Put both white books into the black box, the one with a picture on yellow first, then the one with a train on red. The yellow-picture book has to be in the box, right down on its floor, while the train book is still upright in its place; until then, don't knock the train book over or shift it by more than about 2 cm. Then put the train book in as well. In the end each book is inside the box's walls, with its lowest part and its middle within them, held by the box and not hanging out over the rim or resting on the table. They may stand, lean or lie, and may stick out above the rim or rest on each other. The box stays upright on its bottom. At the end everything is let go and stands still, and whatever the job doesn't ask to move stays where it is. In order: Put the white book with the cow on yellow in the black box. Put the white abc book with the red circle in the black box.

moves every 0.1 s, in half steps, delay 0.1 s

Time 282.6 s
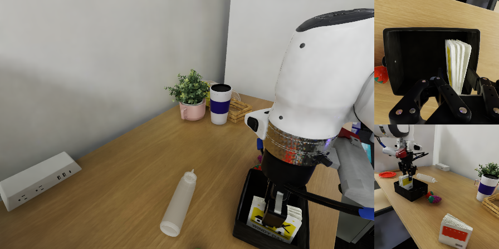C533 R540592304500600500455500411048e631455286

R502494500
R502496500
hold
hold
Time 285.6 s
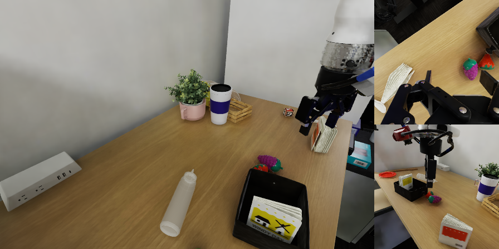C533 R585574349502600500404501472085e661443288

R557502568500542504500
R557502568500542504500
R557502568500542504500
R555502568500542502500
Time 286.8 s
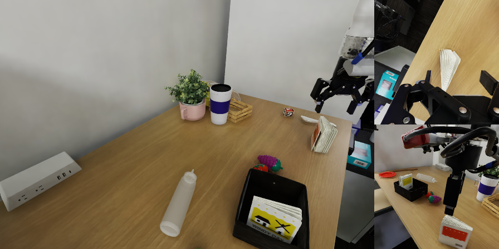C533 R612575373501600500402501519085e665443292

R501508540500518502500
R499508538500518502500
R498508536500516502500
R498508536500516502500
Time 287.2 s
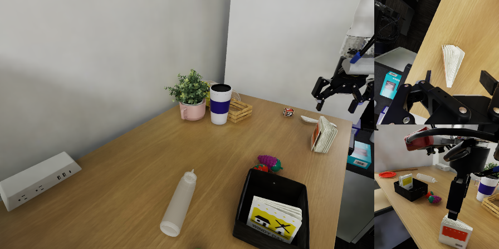C533 R614576376501600500403501524085e665443293

R498506536500516502500
R496506533500514502500
R491506527500510502500
R489506524500508500500
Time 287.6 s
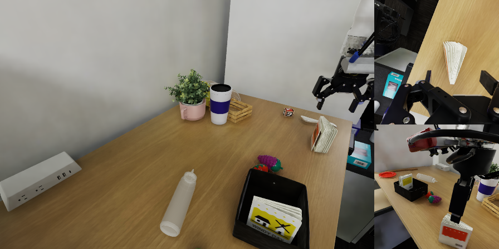C533 R616576378500600500404500528085e665443293

R487506522498508500500
R487506522498508500500
R487506522498508502500
R488506518500506500500
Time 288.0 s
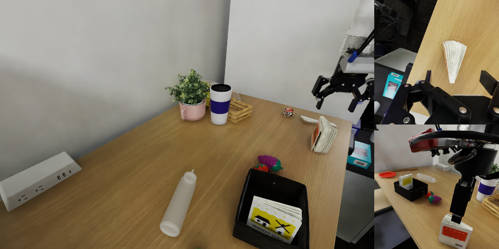C533 R616576379500600500404500529085e664444294

R492504513
R495502505
R496500499
R498498496
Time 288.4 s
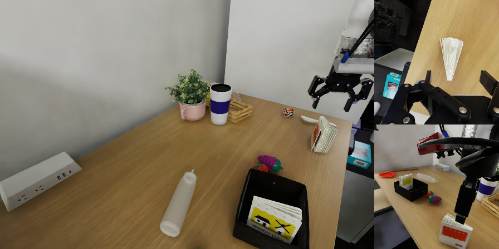C533 R615577381500600500405500531085e662444296

R500496496
R501496496
R501496496
R501496496
R501496496
R501496496
R501496496
R501496496
R501496496
R501498496
R503498496
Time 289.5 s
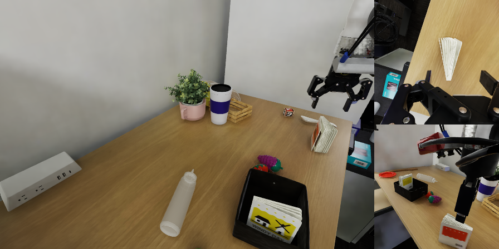C533 R614577382500600500405500531085e662444296

R503500494
R503502496
R503502496
hold
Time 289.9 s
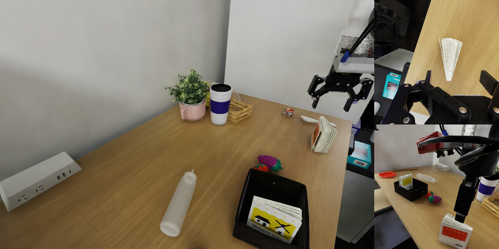C533 R614577381500600500405500531085e662444296

hold
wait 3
R502522502
R504544501
R504544503
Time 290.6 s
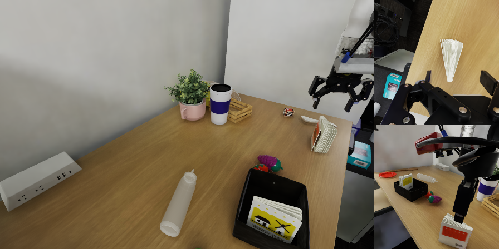C533 R615577380500600499405501531085e662444296

R501556508
R497558512
R496560515
R496558515
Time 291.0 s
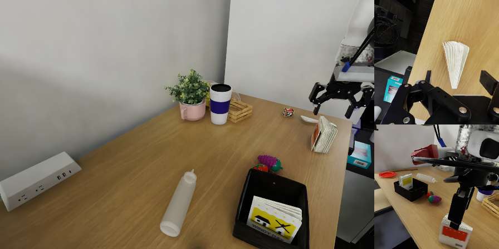C533 R616583379501600499405501533085e660445297

R494546515
R494540515
R492536513
R490534513
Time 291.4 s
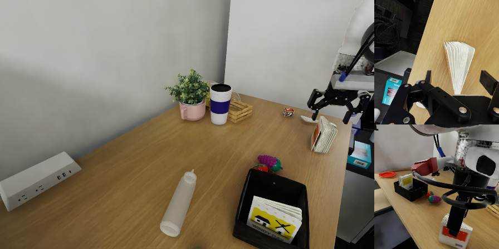C533 R617587379501600499406501533085e657447300

R492536513
R492536513
R494534513
R494530513502498502460
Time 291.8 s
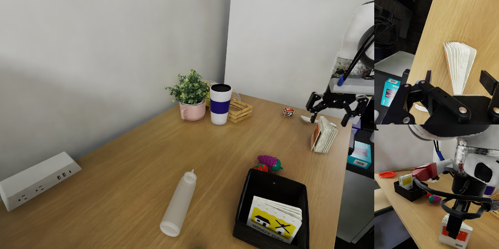C533 R616590379501600499406501533085e655447301

R494524513502498502460
R494520513502498502460
R494516513502496502460
R492516513502496502460
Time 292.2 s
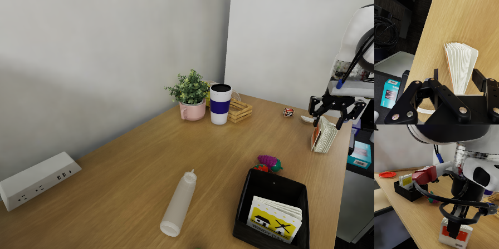C533 R616591379501600499406501533059e654448302

R492516513502496502460
R494514513500498502460
R497512510500498500464
R501510510500500500467
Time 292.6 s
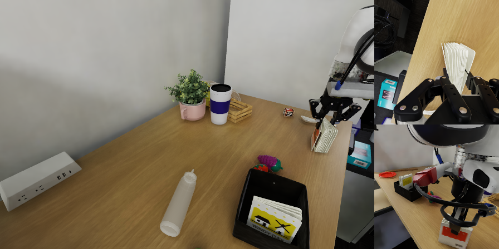C533 R615592380500600499405500532032e654448302

R503510508500500498467
R503510508500500498468
R503510506
R503510506
R503510506
R503510506
R503510506
R503510506
R503510506
R503510506
R503510506
R503510506
R503510506
R503510506
R503478506
R503448506
R502404502500494498490
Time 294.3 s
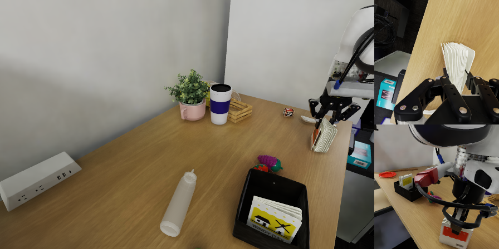C533 R615592380499600500405499532032e654448302

R501364496500488498490
R487350473500474498490
R474352453500462498490
R459390430500456498490
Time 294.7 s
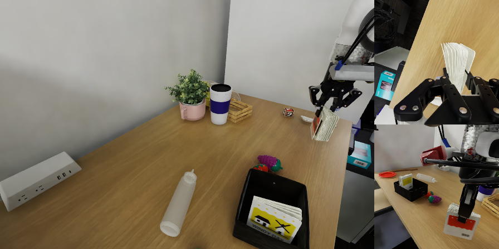C533 R612579382499600500403499524032e659446298

R448428418500452498490
R454458423500460496490
R456478421500460496490
R456484421500458496490
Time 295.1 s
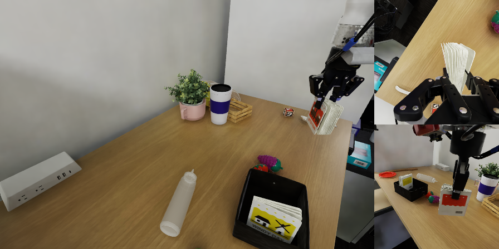C533 R603569374498600500400498502032e664443291

R463484430500462496490
R459482426501462496490
R455480425501460496490
R461478430501464496490
